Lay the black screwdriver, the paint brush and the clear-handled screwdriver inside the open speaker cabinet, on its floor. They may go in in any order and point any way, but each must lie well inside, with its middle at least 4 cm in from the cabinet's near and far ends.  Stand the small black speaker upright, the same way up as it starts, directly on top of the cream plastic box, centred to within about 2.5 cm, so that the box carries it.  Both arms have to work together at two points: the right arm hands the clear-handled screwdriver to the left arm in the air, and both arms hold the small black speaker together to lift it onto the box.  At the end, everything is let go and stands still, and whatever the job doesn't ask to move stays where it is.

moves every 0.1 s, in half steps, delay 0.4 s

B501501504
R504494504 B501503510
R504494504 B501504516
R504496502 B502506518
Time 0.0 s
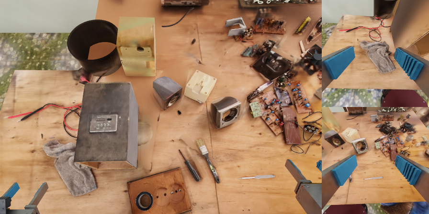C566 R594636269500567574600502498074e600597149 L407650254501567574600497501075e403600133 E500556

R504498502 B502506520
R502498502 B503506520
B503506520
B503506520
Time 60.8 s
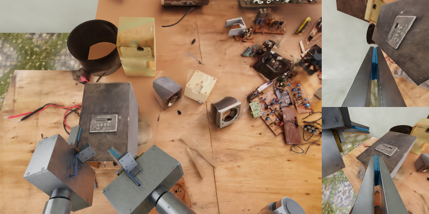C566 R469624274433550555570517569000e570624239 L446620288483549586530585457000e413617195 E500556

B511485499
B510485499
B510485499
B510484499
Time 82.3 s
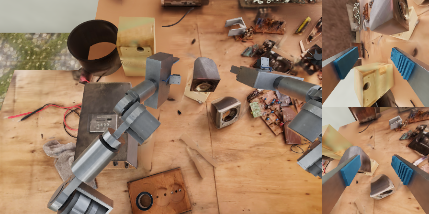C566 R567642347479569569596527502060e620639281 L511644350541558570491579440060e445623247 E500556

hold
hold
hold
hold
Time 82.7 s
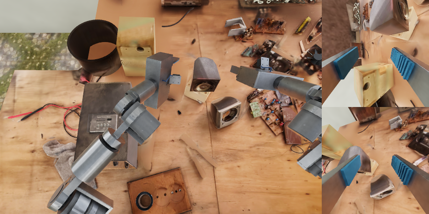C566 R567642347479569569596527502060e620639281 L511644350541558570491579440060e445623247 E500556

done
